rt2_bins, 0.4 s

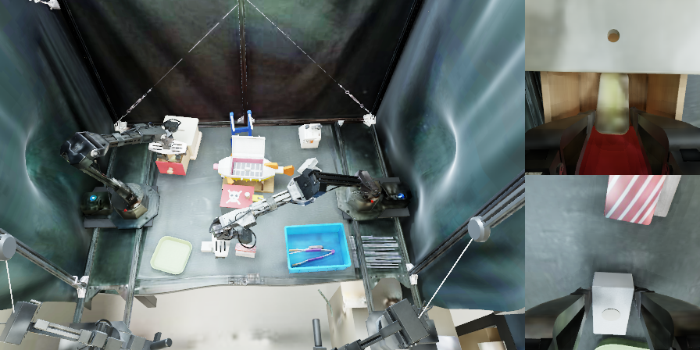R -185 125 17, 0 20 -98, -100 0 0, 36. L 194 316 64, 17 -2 -99, -14 -99 -1, 37. Camera -690 -14 1340, 53 -3 -85, -4 -100 1

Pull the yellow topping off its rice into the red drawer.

0 128 128 128 128 129 128 29 128 128 128 128 129 129 39
